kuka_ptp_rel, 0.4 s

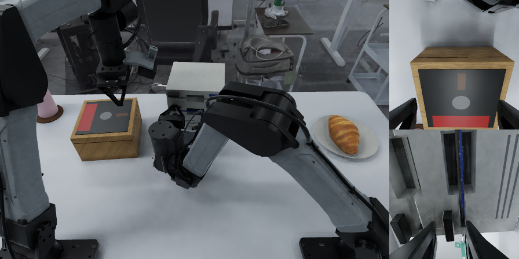R joints 62 141 71 69 66 94, 375 63 76, 100 -7 -1, 0 5 -100, 31. L joints -18 114 112 -88 0 68, 355 193 170, -2 0 -100, -100 -6 2, 81. Camera -178 0 563, 70 1 -71, 0 -100 -2

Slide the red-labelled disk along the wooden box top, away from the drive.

R: PTP_REL {A1 3.46, A2 -2.42, A3 -4.51, A4 1.61, A5 3.76, A6 -12.23}
R: GRIP(31.7)
L: PTP_REL {A1 -1.88, A2 0.49, A3 -9.04, A4 9.55, A5 -0.02, A6 -1.76}
L: GRIP(80.0)
